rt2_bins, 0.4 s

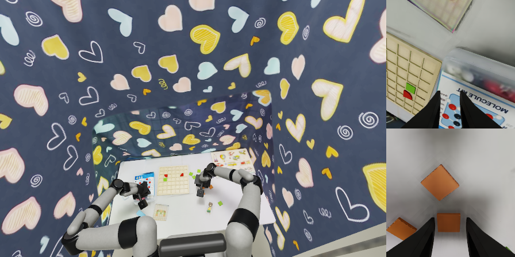R 429 -92 12, 0 0 -100, 29 96 0, 35. L 381 259 79, 14 -35 -93, -29 88 -37, 21. Camera -87 -1 1164, 67 -4 -74, -8 -100 -1

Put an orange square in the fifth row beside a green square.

0 129 131 137 129 128 128 198 128 128 128 128 128 128 194
